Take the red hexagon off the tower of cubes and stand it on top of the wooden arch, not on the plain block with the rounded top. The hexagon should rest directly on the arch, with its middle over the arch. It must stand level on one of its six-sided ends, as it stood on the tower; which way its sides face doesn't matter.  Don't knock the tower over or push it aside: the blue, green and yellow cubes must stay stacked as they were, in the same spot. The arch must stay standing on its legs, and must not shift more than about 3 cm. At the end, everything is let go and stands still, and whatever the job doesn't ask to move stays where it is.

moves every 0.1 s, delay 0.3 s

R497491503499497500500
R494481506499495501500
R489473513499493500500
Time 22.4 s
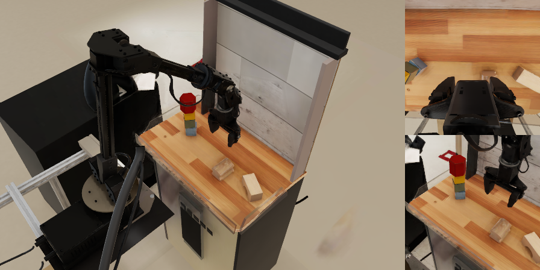C546 R511661404502600508433495574056

R486468520500491499500
R479469526500490499500
R475472529500491500500
R473478531500491500500
R475485529500491500500
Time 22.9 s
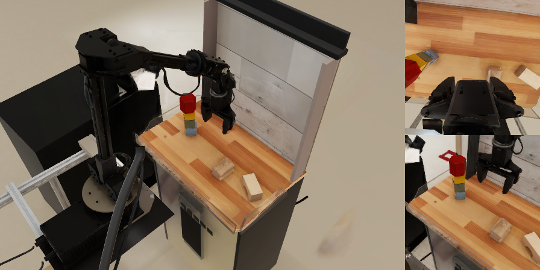C546 R506652408500600504425497566056

R480490523500493500500
R483495519499494500500
R484498516499494500500
R486500514499495501500
R489500510499497501500
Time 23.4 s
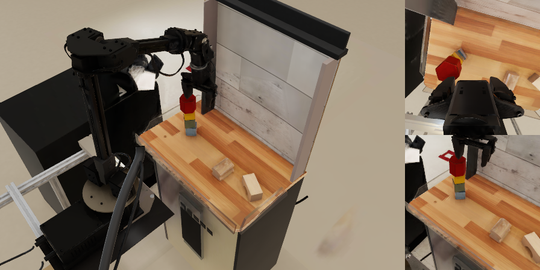C546 R495644421501600503416499555056

R492501508499497501500
R493502507499496501500
R493502506499495501500
R493502505499496501500
R495501505499497501500
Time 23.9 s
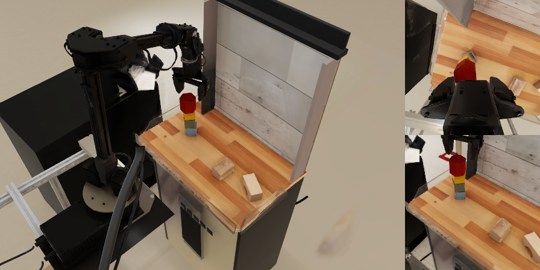C546 R491645426501600502412500548056

R496503504499496501500
R496503504499495501500
R497502503499497501500
R498500502
hold
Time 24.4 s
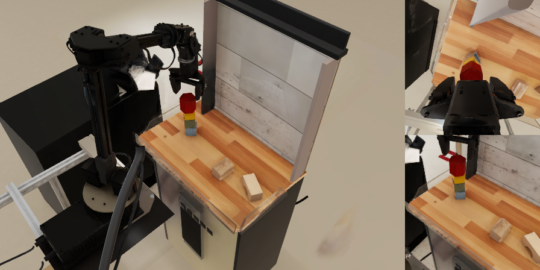C546 R489646428500600501410500544056

R498499501
hold
R499499501
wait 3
R499509500
R499518499
R499520500
R499519499
R499514499
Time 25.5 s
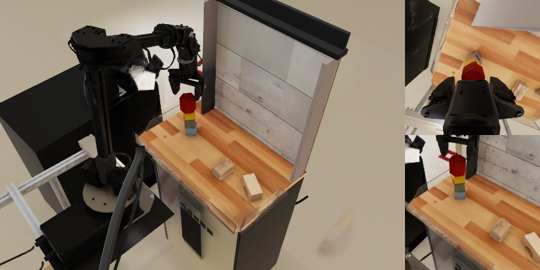C546 R488648429500600500409500541056

R499511499
R499508499
R499505500
R499503500501501500460
R500502500501501500460
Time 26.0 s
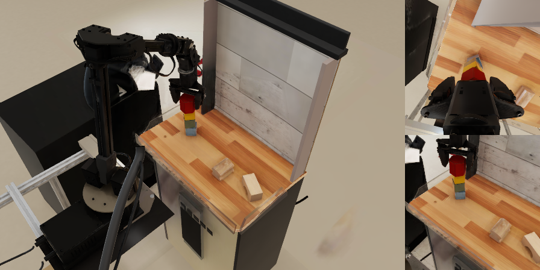C546 R488655429500600499409500541056

R500501500500501500460
R500501499500501500463
R499501499500501500463
R500501500500500500463
R500493499
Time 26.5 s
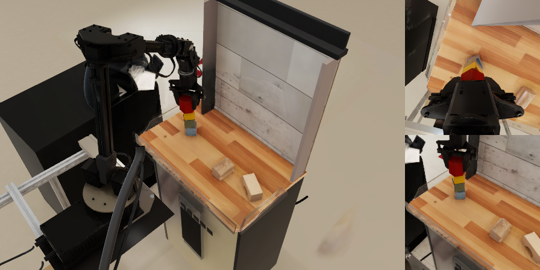C546 R488655429500600500409500541038

R500483500
R500477501
R501474502
R501482502
R501491501
R501496500
R500496501
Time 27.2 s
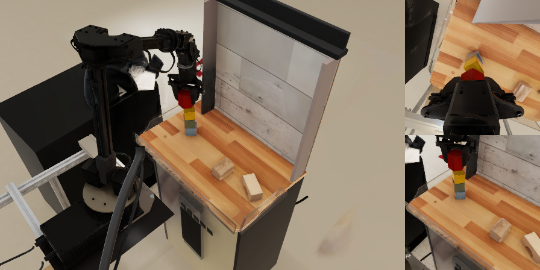C546 R488650428499600498409500541038

R500496501
R501496500
R501497501
R500498501
hold
hold
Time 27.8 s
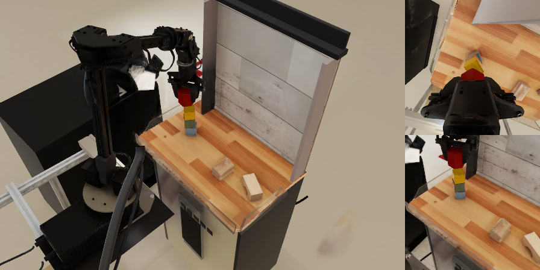C546 R488649428499600498409500541038

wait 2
R508498490
R515496481
R522497473
R525500468
R520501473
R520502474
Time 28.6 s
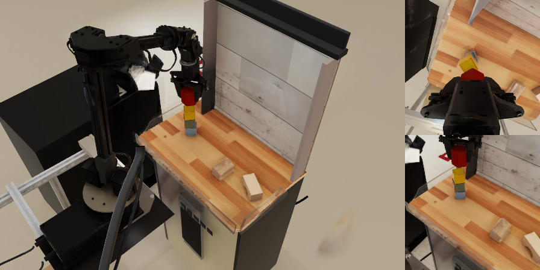C546 R491647425500600500408500540038

R521504472
R524504470
R525506469
R524508468
R523508469
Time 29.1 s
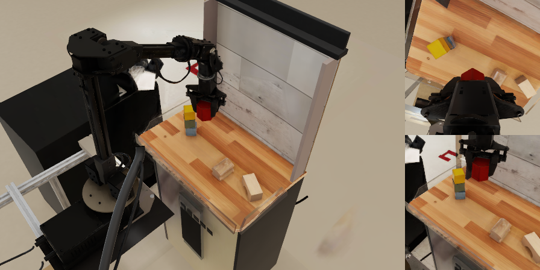C546 R501647411499600498408500539038

R523510469
R523512470
R522514469
R521519470
R520521471
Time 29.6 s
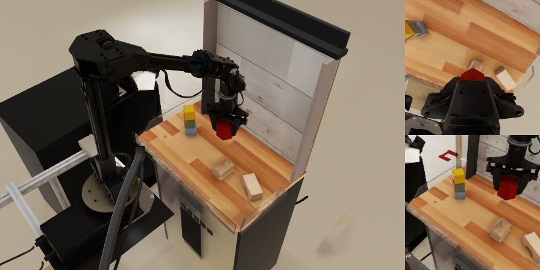C546 R513649397500600500408500539038

R519523471
R516524476
R512523482
R509520486
R505514490
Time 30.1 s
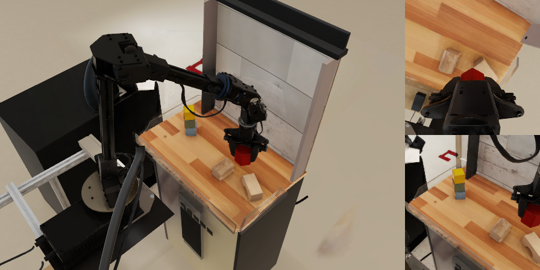C546 R522657384500600499408500540038

R503513494
R503514496
R502514496
R501512495
R501510496
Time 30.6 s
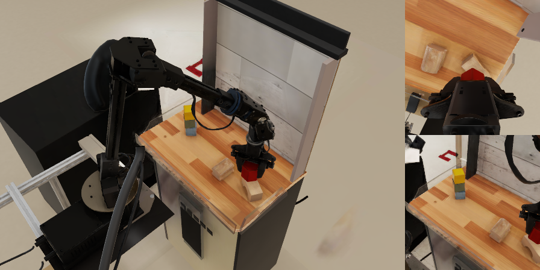C546 R526664379500600499408500540038

R501509497
R500510498
R499511498
R499508498
R498505498
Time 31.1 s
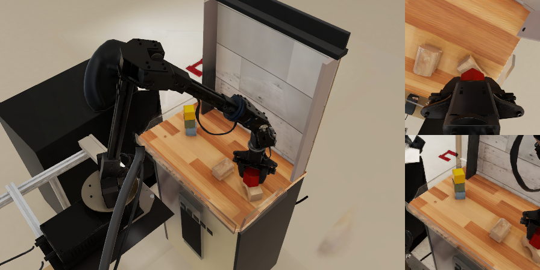C546 R527668378500600499408500540038

R499504498
R499504498
R499504498
R499503498
R499503499
hold
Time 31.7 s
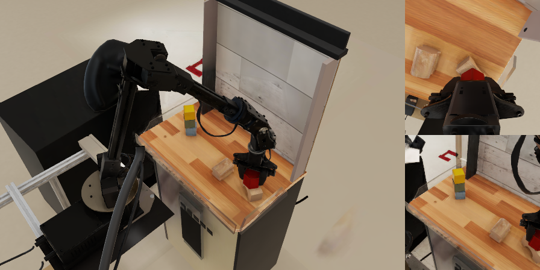C546 R527670378500600499408500540038

hold
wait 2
R500500499500500500519
R501499500500500500519
R500500500500500500517
hold
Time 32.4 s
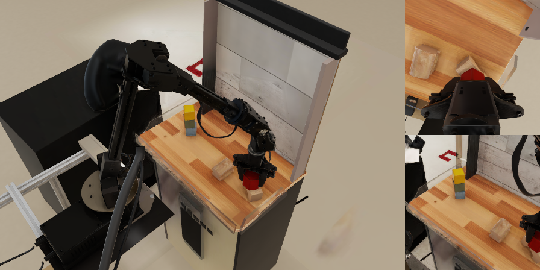C546 R527671378500600499409500540039

hold
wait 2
R500489500
R500478500
R500467500
R502460501
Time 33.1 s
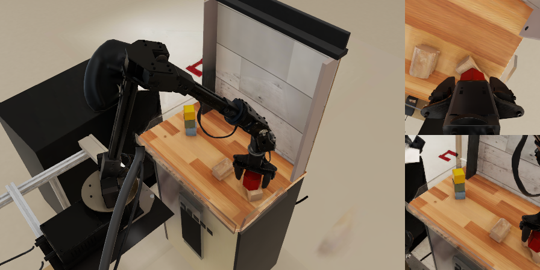C546 R527670378499600499409500540056

R503465500
R503471499
R502484500
R502492499
R501497500
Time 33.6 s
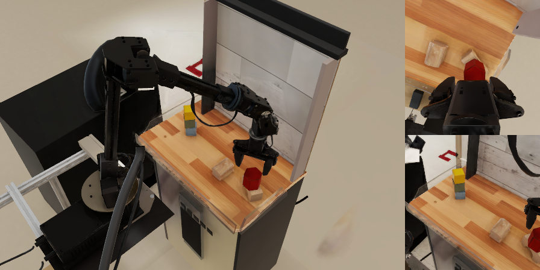C546 R526657378498600499409498540056

R500497499
R500497499
R501497500
R501498500
hold
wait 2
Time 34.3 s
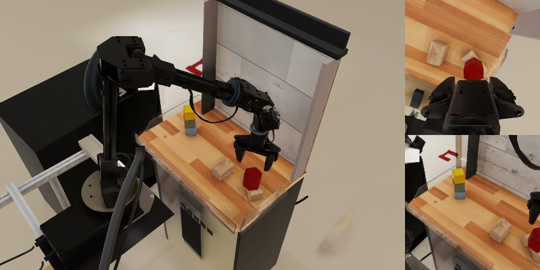C546 R527655378498600499409499541056

hold
hold
hold
hold
hold
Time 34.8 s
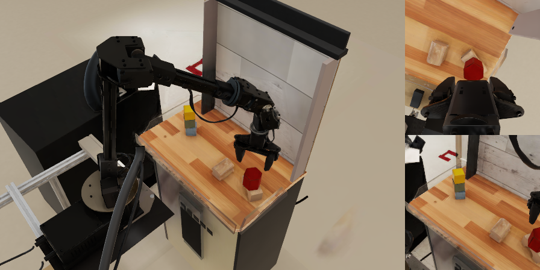C546 R527654378499600499409499541056

hold
hold
hold
hold
hold
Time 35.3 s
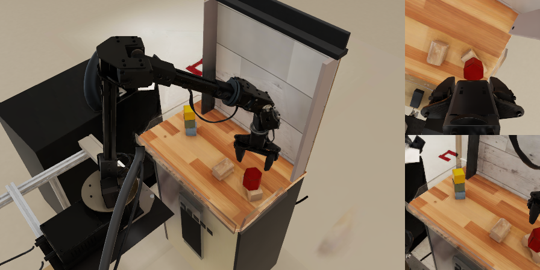C546 R527654378499600499409499541056

hold
hold
hold
hold
hold
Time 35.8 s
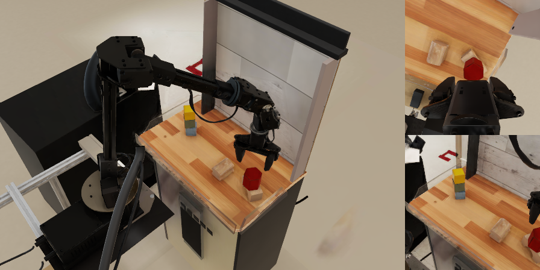C546 R527654378499600499409499541056

done
